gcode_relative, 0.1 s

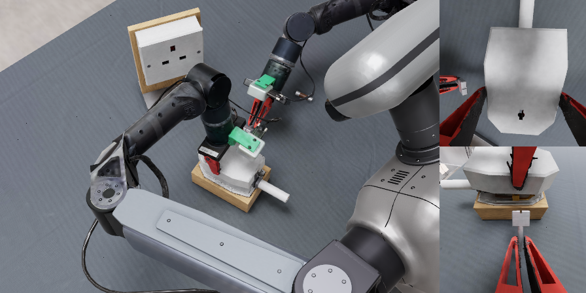R 400 -40 71, -21 77 -60, 96 26 0, 6. L 367 74 106, -19 -6 -98, -27 96 -1, 87. Camera -28 461 1132, 36 -33 -87, -68 -73 0

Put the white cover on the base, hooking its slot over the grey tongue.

T1 G91 G1 X0.0 Y0.0 Z0.0 A0.0 B0.0 C0.0 S0.0
T2 G91 G1 X0.1 Y0.0 Z-1.1 A0.0 B0.1 C0.0 S46.2
